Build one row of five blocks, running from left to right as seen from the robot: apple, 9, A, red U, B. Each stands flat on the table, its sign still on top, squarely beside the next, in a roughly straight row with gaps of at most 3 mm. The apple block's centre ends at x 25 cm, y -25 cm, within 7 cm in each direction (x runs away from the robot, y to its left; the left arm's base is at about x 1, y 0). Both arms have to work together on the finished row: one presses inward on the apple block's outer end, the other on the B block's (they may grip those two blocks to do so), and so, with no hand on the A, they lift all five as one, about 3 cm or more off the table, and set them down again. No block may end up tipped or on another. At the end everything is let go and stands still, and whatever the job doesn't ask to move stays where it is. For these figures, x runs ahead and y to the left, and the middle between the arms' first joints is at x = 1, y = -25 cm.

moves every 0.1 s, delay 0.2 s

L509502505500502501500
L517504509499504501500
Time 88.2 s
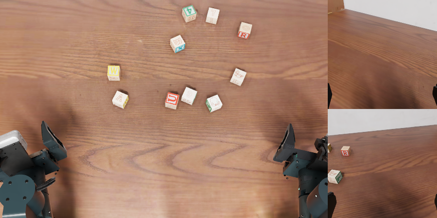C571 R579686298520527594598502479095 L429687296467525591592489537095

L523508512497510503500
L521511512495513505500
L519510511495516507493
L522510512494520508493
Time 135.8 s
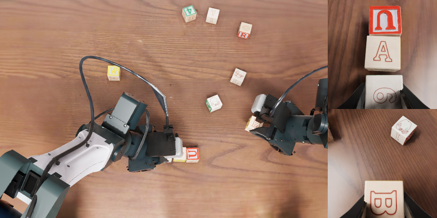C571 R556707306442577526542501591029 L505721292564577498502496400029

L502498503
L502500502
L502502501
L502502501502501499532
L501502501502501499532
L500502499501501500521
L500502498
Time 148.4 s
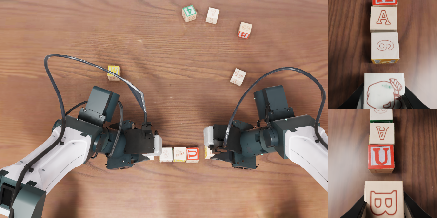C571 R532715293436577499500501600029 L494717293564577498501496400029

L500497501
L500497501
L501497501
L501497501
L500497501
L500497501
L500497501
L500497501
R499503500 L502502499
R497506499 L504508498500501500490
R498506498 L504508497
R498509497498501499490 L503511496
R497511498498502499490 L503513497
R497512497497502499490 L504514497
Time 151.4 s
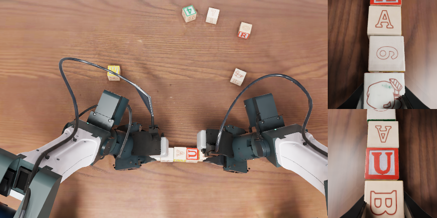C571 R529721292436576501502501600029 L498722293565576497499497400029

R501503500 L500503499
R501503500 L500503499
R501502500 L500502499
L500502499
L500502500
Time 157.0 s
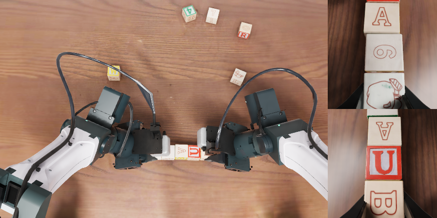C571 R529716291438578500502502600029 L498717293564577497499497400029

R486500494498496510490 L511502495499504493490
R486497493498496510490 L511499495499504493490
R486496493498496510490 L511498495499504493490
R486496494499496510490 L511498496499504493490
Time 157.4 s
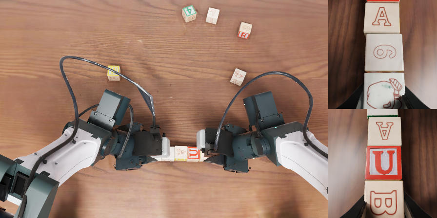C571 R529720291438578500502502600029 L498721293564576497499497400029

R486495494499496510490 L511497496499504493490
R487494493498496509490 L510496495499503494490
R488493493498496509490 L509496495499503494490
R487493493498496509490 L509495495499503494490
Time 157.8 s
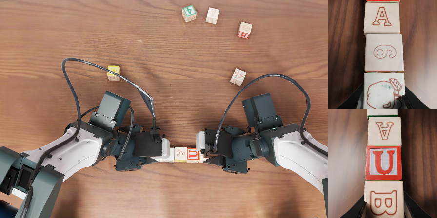C571 R529722291438578500502502600029 L498723293564576497499497400029

R487492493498496509490 L509495495499503494490
R487492494499496509490 L509495495498503495490
R487491494499496509490 L509495495498503495490
R487491494499496509490 L509495495499503495490
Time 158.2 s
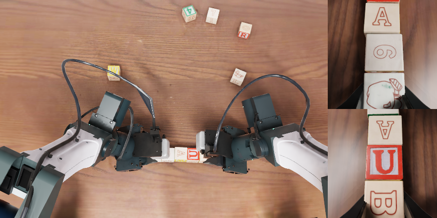C571 R529723291438578499502502600029 L498723293565576497499497400029

R487491494499496509490 L509495495498503495490
R487491494499496509490 L509495495498503495490
R487491494498496509490 L509495495499503495490
R491493496499497507490 L506496498499502496490
R494495499500498504490 L504497500500501498490
R496495500500499503490 L502498502501500499490
R498496502501500501490 L501499503501499500490
R498496502501500501532 L501499503501499500532
R498496502501500502532 L501499502501499500532
R498496502501499502521 L500499501500500500521
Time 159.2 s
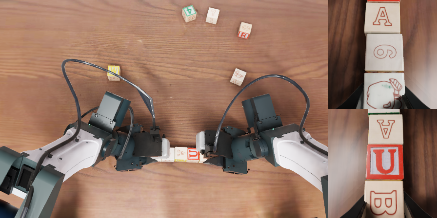C571 R529723291438578500502502600034 L498723293565576498499498400034

R498496502
R498488504502500501500 L500491503501500500500
R498480506503500501500 L500483505503500500500
R498465509505499502500 L501467509505500499500
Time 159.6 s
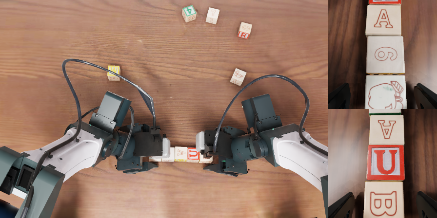C571 R529723291438578499502503600059 L498723293565576498499498400060

R497451515509499503500 L503451514508500498500
R507449517510500503500 L493448518509499497500
R519453516509501503500 L482452518509499497500
R522469512507500502500 L477469513507500498500
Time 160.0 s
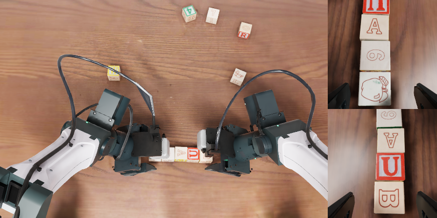C571 R529715290438579498502505600059 L498716291564577496499495400060

R517480509507498503500 L482481510507502498500
R512487506506496503500 L487488507506503499500
R510488505506496503500 L490489507505503499500
R506488507506497503500 L493489507506503498500
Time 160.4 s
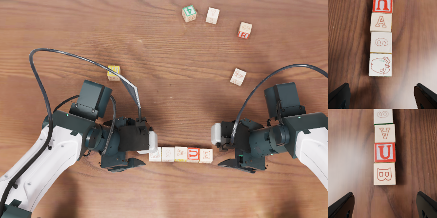C571 R536709291439579499505505600059 L491709292564577497502494400060

R505490506505497503500 L494489508506502498500
R505491506504498503500 L494491506504502498500
R505493505503498503500 L493492504503502499500
R505494504502498502500 L494493504503502499500
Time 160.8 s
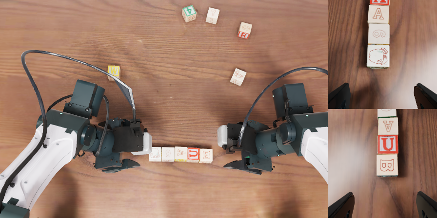C571 R539709290439579498503505600059 L488710291563577496501494400060

R504493505502498502500 L496493505504502498500
R502492507504499502500 L497492506504502498500
R501492508504499503500 L498493506503501499500
R500492507504499503500 L499493506503501499500
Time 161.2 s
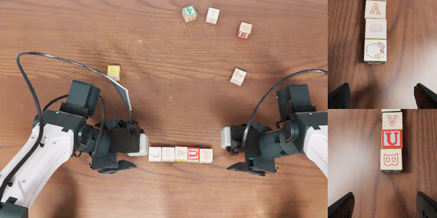C571 R541709289439579496502506600059 L486710291563577495500493400060

R500492507504500503500 L499493506503501499500
R500492507503500502500 L499493506503501499500
R500492507503500502500 L499493507503500499500
R500492507503500502500 L500493507503500499500
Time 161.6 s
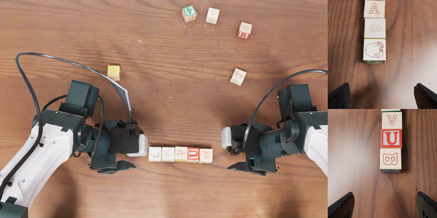C571 R541709289439579496502506600059 L486710290563577494499493400060

R500492507503500502500 L499493507503500499500
R500492507503500502500 L499493507503500499500
R499493506503500502500 L500493507503500499500
R499495504502500502500 L499493507503500499500
R499497502 L499493507503500499500
